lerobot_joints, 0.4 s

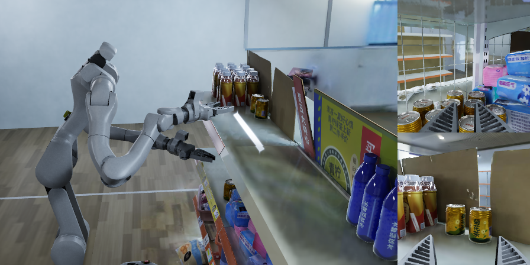R joints -55 -46 -9 -153 58 -34 -23, 527 -11 453, 84 54 -5, 54 -84 -2, 79. L joints 82 18 9 -118 -9 -1 -21, 472 18 182, 79 -61 -11, -61 -79 2, 21. Camera 160 -1759 975, 13 93 -34, 99 -14 0
{"right_j1.pos": -54.5, "right_j2.pos": -45.7, "right_j3.pos": -8.8, "right_j4.pos": -153.2, "right_j5.pos": 58.0, "right_j6.pos": -34.4, "right_j7.pos": -23.4, "right_grip.pos": 66, "left_j1.pos": 81.8, "left_j2.pos": 18.1, "left_j3.pos": 9.0, "left_j4.pos": -117.9, "left_j5.pos": -8.9, "left_j6.pos": -0.6, "left_j7.pos": -21.0, "left_grip.pos": 18}

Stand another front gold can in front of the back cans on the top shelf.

{"right_j1.pos": -54.5, "right_j2.pos": -45.7, "right_j3.pos": -8.8, "right_j4.pos": -153.3, "right_j5.pos": 57.8, "right_j6.pos": -34.4, "right_j7.pos": -23.4, "right_grip.pos": 67, "left_j1.pos": 79.4, "left_j2.pos": 13.4, "left_j3.pos": 15.0, "left_j4.pos": -110.6, "left_j5.pos": -3.0, "left_j6.pos": -2.8, "left_j7.pos": -15.0, "left_grip.pos": 64}
